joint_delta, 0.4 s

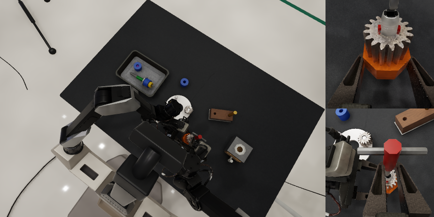R joints 62 82 -35 -34 -56 16, 308 -114 170, 82 15 -55, 8 -99 -15, 15. L joints -46 117 -69 -23 -30 36, 302 -92 56, -4 -90 -44, -99 -2 12, 50. Camera 208 -21 855, 18 13 -98, 59 -80 0

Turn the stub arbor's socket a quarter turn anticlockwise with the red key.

R498505503493500495485 L500500500501500500459
